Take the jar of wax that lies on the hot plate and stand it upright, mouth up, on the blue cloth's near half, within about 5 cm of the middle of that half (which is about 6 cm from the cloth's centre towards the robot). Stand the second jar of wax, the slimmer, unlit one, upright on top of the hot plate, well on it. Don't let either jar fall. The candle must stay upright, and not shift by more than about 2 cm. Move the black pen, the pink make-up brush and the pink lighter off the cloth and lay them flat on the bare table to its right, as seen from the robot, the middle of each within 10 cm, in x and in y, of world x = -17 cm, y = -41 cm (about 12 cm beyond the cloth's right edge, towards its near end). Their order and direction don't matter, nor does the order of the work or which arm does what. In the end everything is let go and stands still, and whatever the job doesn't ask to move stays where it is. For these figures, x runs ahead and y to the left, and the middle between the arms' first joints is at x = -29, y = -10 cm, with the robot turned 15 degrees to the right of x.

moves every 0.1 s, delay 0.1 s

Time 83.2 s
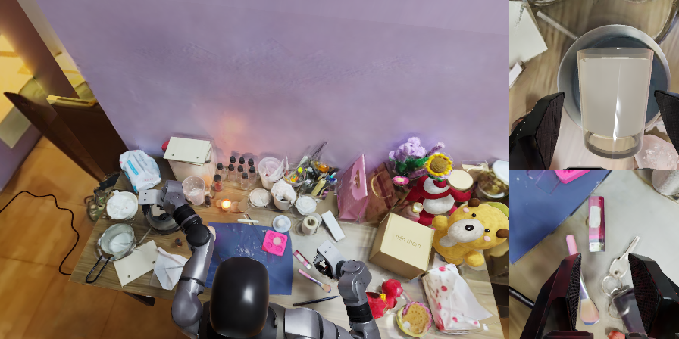C557 R555751323461582542574501567033e572722263 L419746367460591508491488599067e463702324

L504503505510506481500
L503502505510506481500
L504502505510506482500
L506501506511507481500
L508501507511508481500
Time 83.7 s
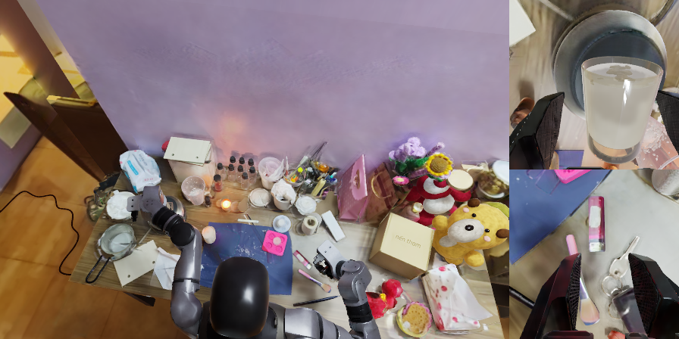C557 R555751323461582542574501567033e572722263 L418747366484597518490480597067e455699324

L507500507508506487500
L508502506504504494500
L508504504501503498500
L504503501
L503503501
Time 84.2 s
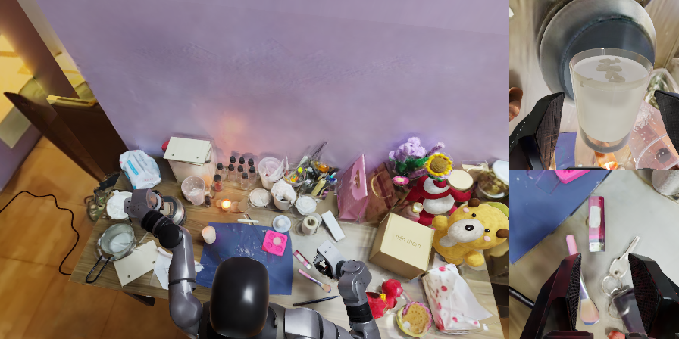C557 R555751323461582542574501567033e572722263 L419746368500596528491472596067e449698323

L503503501
L503503502
L503503501
L503503501
L503503501
L503503502
L503503502
L503503502
